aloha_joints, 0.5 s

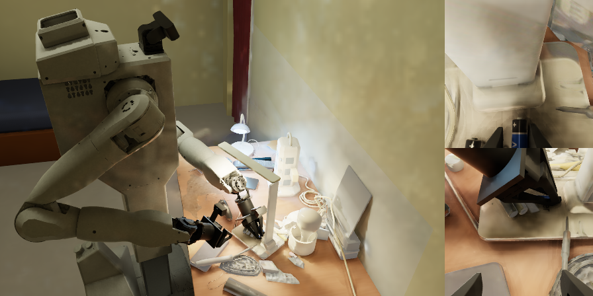R joints 59 -1 -23 133 -1 -17 35, 229 -310 114, 78 25 -58, 31 -95 0, 54. L joints 28 10 -76 -89 25 42 5, 372 -308 39, 17 -69 -71, -97 -24 -1, 18. Camera -140 -1201 1141, 31 77 -56, 93 -37 0
[0.486, 0.174, -1.329, -1.551, 0.436, 0.734, 0.087, 0.20, 1.022, -0.023, -0.407, 2.326, -0.016, -0.305, 0.613, 0.60]

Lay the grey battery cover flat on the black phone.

[0.488, 0.204, -1.312, -1.621, 0.451, 0.774, 0.087, 0.20, 1.022, -0.023, -0.407, 2.326, -0.016, -0.305, 0.613, 0.60]
